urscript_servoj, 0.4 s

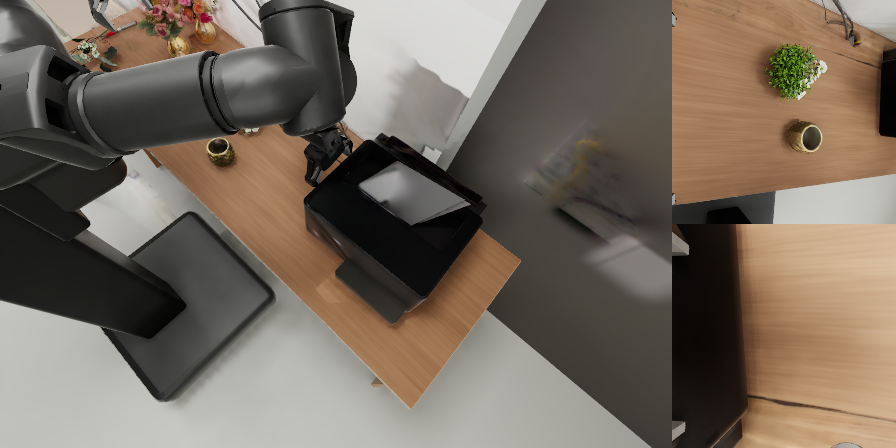R joints -118 -46 151 -121 -48 51 14, 390 -325 117, 18 -19 -97, 98 5 17, 107. L joints -25 110 -47 -130 46 4 -46, 285 289 258, 5 -59 -81, -100 -9 0, 107. Camera 12 -648 863, 33 27 -90, 69 -72 4
servoj([-2.0646, -0.8005, 2.6345, -2.1139, -0.8333, 0.8936, 0.2361]) # right
rq_move(0) # right
servoj([-0.4364, 1.9267, -0.8227, -2.2629, 0.8091, 0.0725, -0.8028]) # left
rq_move(0) # left

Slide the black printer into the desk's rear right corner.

servoj([-2.0954, -0.8281, 2.6856, -2.0825, -0.7964, 0.8791, 0.2640]) # right
